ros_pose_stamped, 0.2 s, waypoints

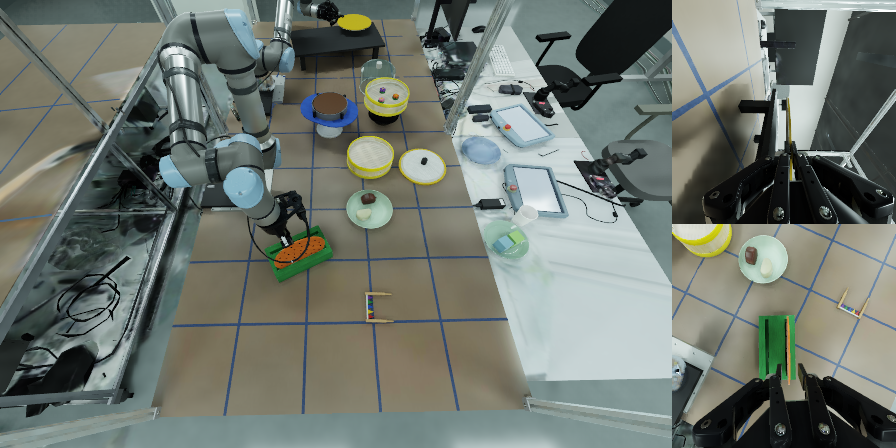R 273 -749 251, 15 9 -98, 44 -90 -1, 30. L 483 904 146, 89 -46 0, 2 3 100, 6. Camera 424 -1125 998, 0 49 -87, 100 -1 -1
right_pose: {position: {x: 0.2726, y: -0.7490, z: 0.2514}, orientation: {x: -0.970, y: -0.226, z: -0.085, w: 0.027}}
right_gripper: {position: 0.0303}
left_pose: {position: {x: 0.4831, y: 0.9039, z: 0.1457}, orientation: {x: 0.599, y: 0.377, z: 0.357, w: 0.610}}
left_gripper: {position: 0.0056}

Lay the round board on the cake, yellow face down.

right_pose: {position: {x: 0.2726, y: -0.7492, z: 0.2515}, orientation: {x: -0.970, y: -0.227, z: -0.088, w: 0.025}}
right_gripper: {position: 0.0297}
left_pose: {position: {x: 0.4775, y: 0.8702, z: 0.2047}, orientation: {x: 0.554, y: 0.441, z: 0.280, w: 0.648}}
left_gripper: {position: 0.0000}
